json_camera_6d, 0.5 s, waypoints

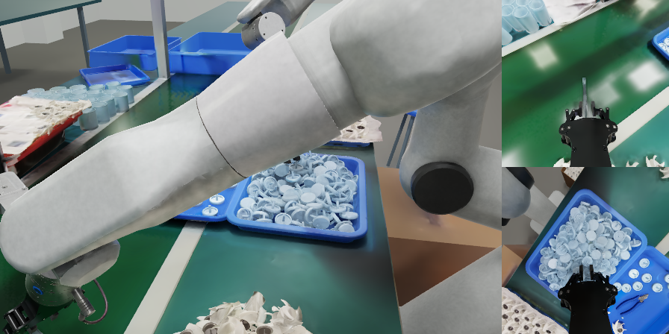R 84 -24 916, 24 95 18, -86 30 -41, 16. L -275 197 574, -45 54 71, 65 -34 67, 21. Camera 490, 0 -89 -45
{"right": {"position": [0.084, -0.024, 0.916], "rotation": [0.441, 0.052, -0.896, -0.864, 0.296, -0.408], "gripper": 0.016}, "left": {"position": [-0.275, 0.197, 0.574], "rotation": [-0.612, -0.765, 0.203, 0.654, -0.345, 0.673], "gripper": 0.021}}

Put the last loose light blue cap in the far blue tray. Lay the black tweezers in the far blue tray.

{"right": {"position": [0.086, 0.006, 0.921], "rotation": [0.447, 0.043, -0.893, -0.859, 0.298, -0.416], "gripper": 0.014}, "left": {"position": [-0.293, 0.225, 0.600], "rotation": [-0.623, -0.758, 0.194, 0.640, -0.351, 0.684], "gripper": 0.022}}
